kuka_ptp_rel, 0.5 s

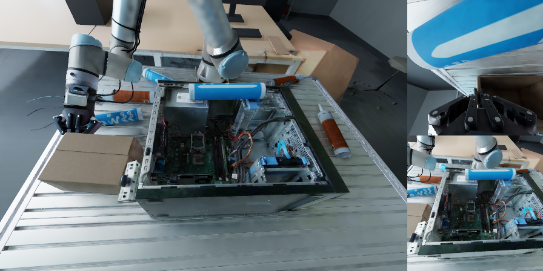R joints 14 -56 124 -183 -40 -57, 462 -447 53, 81 -8 -58, 10 99 0, 8. Camera 737 -123 486, -60 11 -80, 5 99 10

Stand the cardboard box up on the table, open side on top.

PTP_REL {A1 1.68, A2 -4.09, A3 -1.94, A4 5.04, A5 -6.80, A6 4.38}
GRIP(0.2)
